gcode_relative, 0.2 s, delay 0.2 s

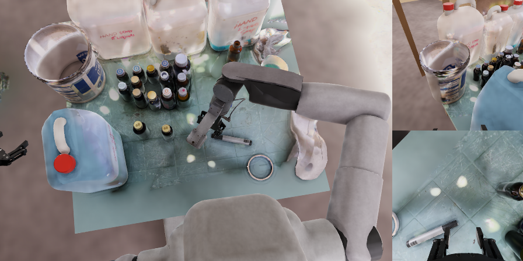R 347 -13 136, -18 20 -96, 71 70 1, 42. L 364 527 301, 71 -40 -58, -50 -87 -2, 70. Camera 121 63 1099, 23 -4 -97, -16 -99 0

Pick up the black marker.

T1 G91 G1 X-5.3 Y-26.6 Z-9.6 A-1.3 B-1.9 C11.9 S42.4
